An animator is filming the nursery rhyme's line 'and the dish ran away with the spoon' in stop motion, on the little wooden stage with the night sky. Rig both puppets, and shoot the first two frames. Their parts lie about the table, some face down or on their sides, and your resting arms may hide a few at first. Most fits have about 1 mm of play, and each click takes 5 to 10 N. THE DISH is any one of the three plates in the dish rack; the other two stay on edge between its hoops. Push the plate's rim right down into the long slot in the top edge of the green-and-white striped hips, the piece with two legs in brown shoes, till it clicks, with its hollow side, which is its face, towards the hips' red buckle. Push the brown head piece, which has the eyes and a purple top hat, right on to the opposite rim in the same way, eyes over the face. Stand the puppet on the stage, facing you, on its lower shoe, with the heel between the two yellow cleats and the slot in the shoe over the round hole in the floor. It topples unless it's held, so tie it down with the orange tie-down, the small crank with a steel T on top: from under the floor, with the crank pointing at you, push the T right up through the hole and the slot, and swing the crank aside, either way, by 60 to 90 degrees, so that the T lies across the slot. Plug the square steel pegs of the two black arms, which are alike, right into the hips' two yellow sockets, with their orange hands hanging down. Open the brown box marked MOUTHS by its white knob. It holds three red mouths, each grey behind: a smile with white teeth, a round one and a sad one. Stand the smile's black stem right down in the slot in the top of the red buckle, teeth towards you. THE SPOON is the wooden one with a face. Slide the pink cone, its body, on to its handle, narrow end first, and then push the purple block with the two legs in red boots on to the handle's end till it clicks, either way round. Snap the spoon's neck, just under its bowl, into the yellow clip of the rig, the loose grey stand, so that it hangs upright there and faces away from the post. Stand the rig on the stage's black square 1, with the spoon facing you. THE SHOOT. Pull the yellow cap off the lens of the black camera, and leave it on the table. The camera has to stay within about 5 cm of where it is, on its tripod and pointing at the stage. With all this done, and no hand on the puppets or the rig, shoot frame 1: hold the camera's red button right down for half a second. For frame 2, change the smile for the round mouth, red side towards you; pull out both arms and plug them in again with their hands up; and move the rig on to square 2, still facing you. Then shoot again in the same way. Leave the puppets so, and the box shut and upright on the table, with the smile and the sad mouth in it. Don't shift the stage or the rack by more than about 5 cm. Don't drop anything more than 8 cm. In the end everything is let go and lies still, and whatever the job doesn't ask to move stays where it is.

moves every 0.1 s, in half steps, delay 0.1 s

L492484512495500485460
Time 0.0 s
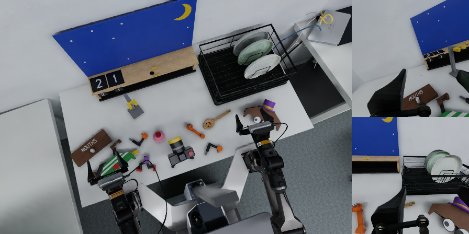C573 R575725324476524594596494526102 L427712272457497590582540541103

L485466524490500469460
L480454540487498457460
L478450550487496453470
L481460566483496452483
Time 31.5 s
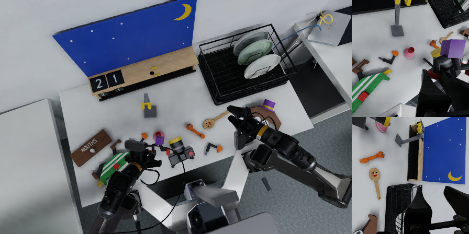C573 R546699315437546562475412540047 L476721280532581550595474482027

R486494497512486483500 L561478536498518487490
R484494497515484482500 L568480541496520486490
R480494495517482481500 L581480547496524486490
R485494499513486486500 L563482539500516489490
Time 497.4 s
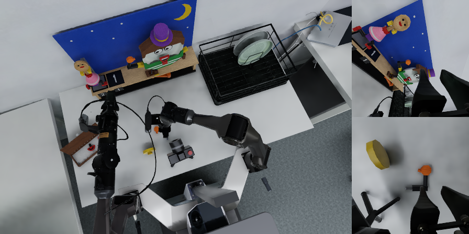C573 R481755313486599500493499600035 L440675319493512599540410513035

L483540441480500550500
L483542441481500548500
L481544440479500548500
L479546440477500547500
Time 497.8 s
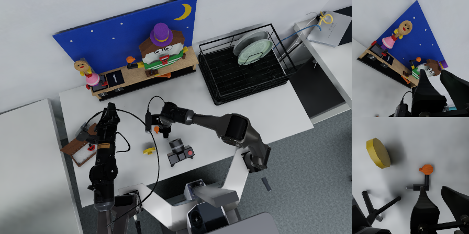C573 R481755313487599500493499600035 L438679311491518598561423520035

L477548439476500549500
L476552441476498549500
L475554438475498548500
L473554438473498548500
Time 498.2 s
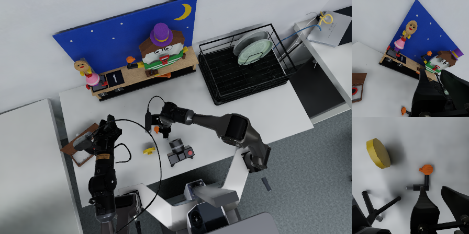C573 R481755313486599500493499600035 L435687300486528595580447528035

L471556437473498546500
L472556435471498545500
L472556439473498541500
L475550445474496538500
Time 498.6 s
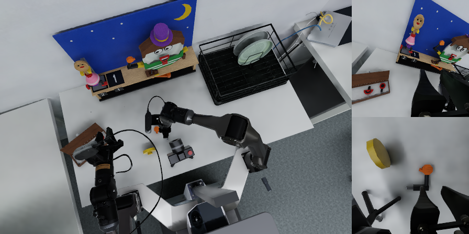C573 R481755313486599500493499600035 L432694290478537590590472534035

L479542452479496531500
L483530469485496518500
L488524475489496513500
L489522477490498511500
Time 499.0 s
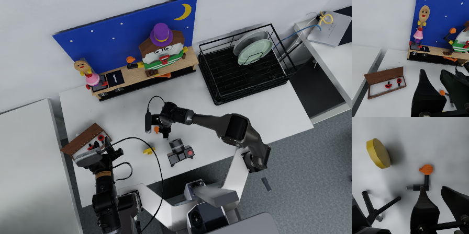C573 R481755313486599500493499600035 L429698285471541586592488536035

L490522475490498511500
L491522478490498511500
L490520480492498512500
L490520481492498510500
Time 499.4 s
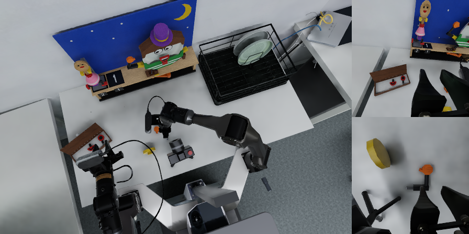C573 R481755313486599500493499600035 L428701282469544584593495536035

L490520481492496510500
L490518481493496508500
L492514487495496507500
L495510490
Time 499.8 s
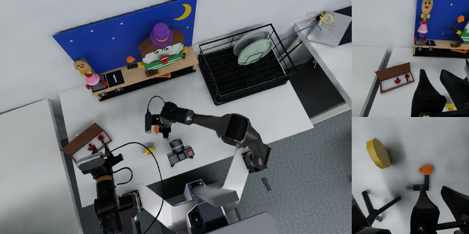C573 R481755313486599500493499600035 L427703280466545583593501537035

L498508495
L498508495
L498508495
L498508495
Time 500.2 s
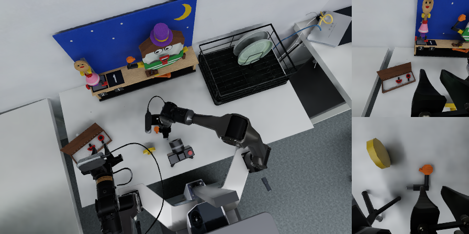C573 R481755313486599500493499600035 L427703279466545582593502538035

L499506497
L501504498
hold
hold
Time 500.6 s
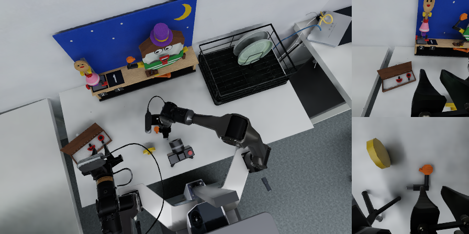C573 R481755313486599500493499600035 L427704279465545582592502538035

hold
hold
hold
hold
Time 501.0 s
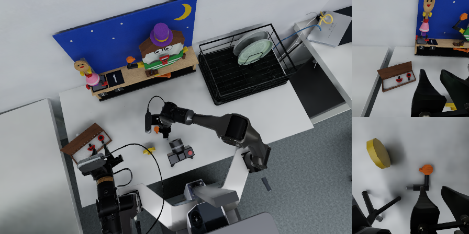C573 R481755313486599500493499600035 L427704279465545582592502539035

hold
hold
hold
hold
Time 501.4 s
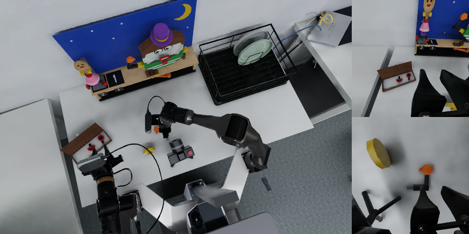C573 R481755313486599500493499600035 L427704279465545582592502539035

hold
hold
hold
R497520501
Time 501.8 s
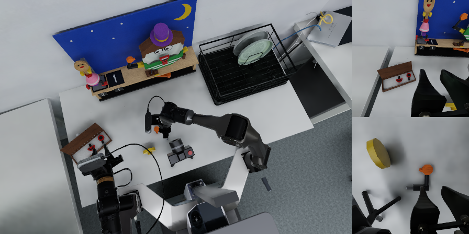C573 R481755313486599500493499600035 L427704279465545582592502539035

R496536501
R493544502499502502500
R494546500
R496542499
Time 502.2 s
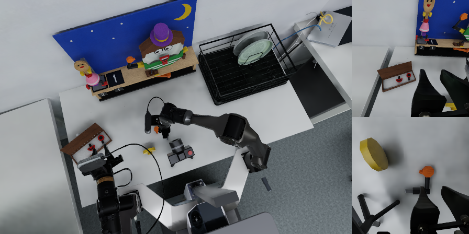C573 R480760313486599500493499600035 L427704279465545582592502539035

R498536499
R500530500
R501522498
R501520498
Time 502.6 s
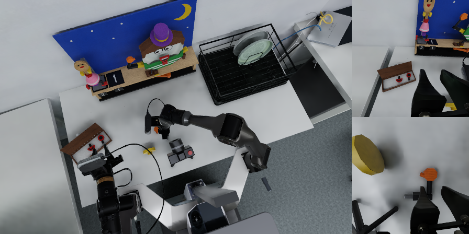C573 R479763313486599500494499600035 L427704279465545582592502539035

R501522498
R501526498
R501524498
R503518497
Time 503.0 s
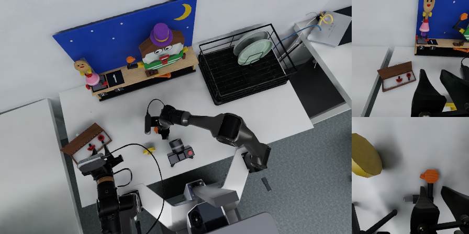C573 R479766313485599500494499600035 L427704279465545582592502539035

R503512497
R503510497
R503508497
R503508497
R503508497
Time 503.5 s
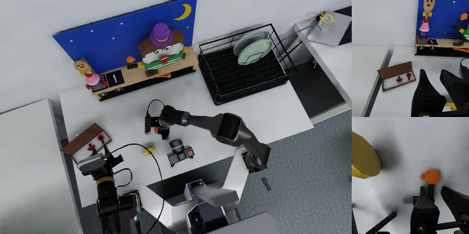C573 R479767313485599500494499600035 L427704279465545582592502539035

R503506497
hold
hold
hold
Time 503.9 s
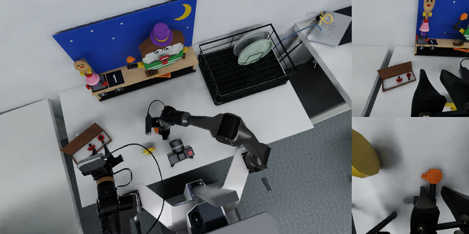C573 R480768313486599500494500600035 L427704279465545582592502539035

hold
R500498500500500500465
R500500500500500500465
R500500500500500500478
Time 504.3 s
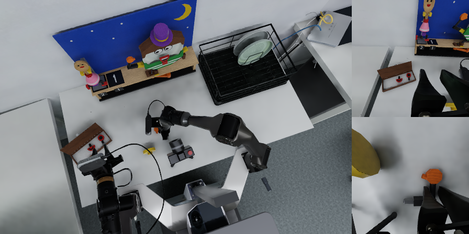C573 R480768313486599500494500600010 L427704279465545582592502539035

R500500500500500500491
R500500500500500500491
R500500500500500500491
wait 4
R500472500
R501446498
R497420503501502504490
R490400509503502510490
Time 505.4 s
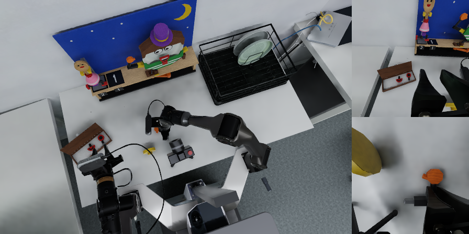C573 R480765313486599499494500600011 L427704279465545582592502539035

R483380524505506521490
R479366535509508529490
R483356549511510536490
R488352557514512539490
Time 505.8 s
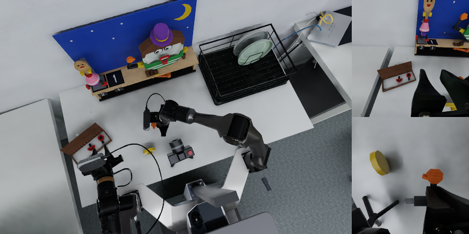C573 R477746317474597503496496600011 L427704279465545582592502539035

R497352563516512539490
R502352566520514541490
R510354574521514543490
R518356576525516545490
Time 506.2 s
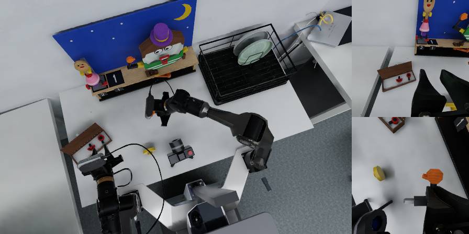C573 R477728325459590512503489599011 L427704279465545582592502539035

R528364582527518543490
R537376583528518542490
R547388584529520538490
R551394586529522538490
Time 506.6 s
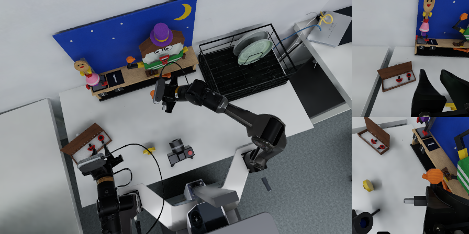C573 R482706339440574530518476595011 L427704279465545582592502539035

R557400586532524537490
R561406585534524535490
R561418579534524531490
R561428574531522528490
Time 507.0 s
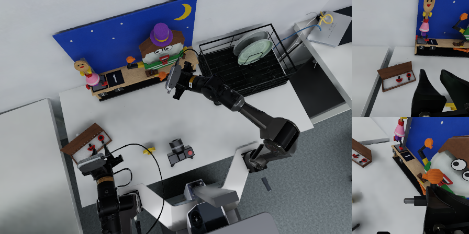C573 R490693352433557548535466588011 L427704279465545582592502539035

R550440562526518522490
R555446562527518520490
R557448562529520521490
R553454555527520520490
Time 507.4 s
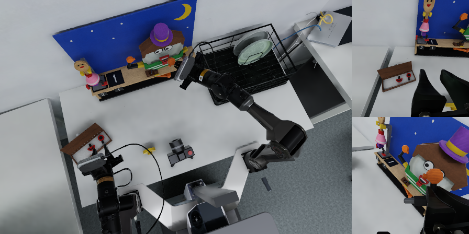C573 R497688361434545560545460580011 L427704279465545582592502539035

R556456558527520520490
R562460560529522521490
R557464554526520517490
R559466557527522520490
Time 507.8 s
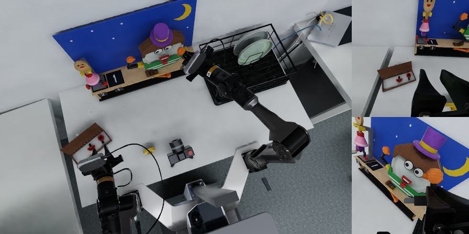C573 R507685372438529573558454567011 L427704279465545582592502539035

R562468560529522521490
R557470556527520520490
R553486561527520520490
R549502566527518520490
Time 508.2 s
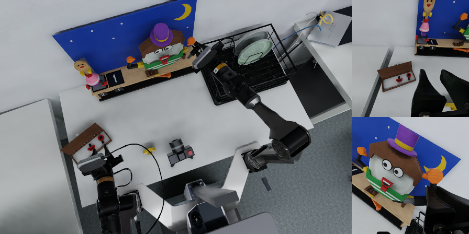C573 R515682379444515581568452556011 L427704279465545582592502539035

R547510565525518519490
R539522564522514521490
R531530562520510522490
R525538562519508524490
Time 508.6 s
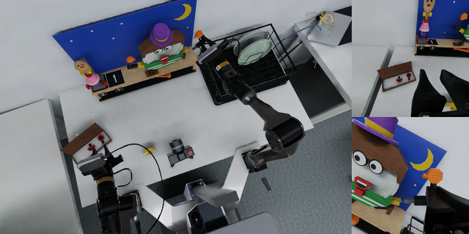C573 R522687391452498588578454542011 L427704279465545582592502539035

R517526542516504516490
R506524532512502515490
R500522525508498513490
R497524522508498513490
